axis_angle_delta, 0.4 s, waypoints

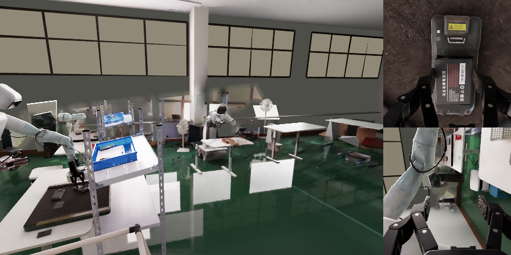R 221 -96 460, 5 99 -16, 0 -16 -99, 68. L 485 179 62, 21 -21 -95, -69 -72 1, 52. Camera 898 -1632 938, 32 92 -21, 95 -33 0

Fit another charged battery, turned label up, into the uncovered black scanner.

right position: 0.0 0.0 0.0; rotation: -0.90 0.32 -0.29 0.1; gripper: 6.8
left position: -0.3 0.1 -0.3; rotation: 0.94 -0.35 0.02 0.9; gripper: 6.5
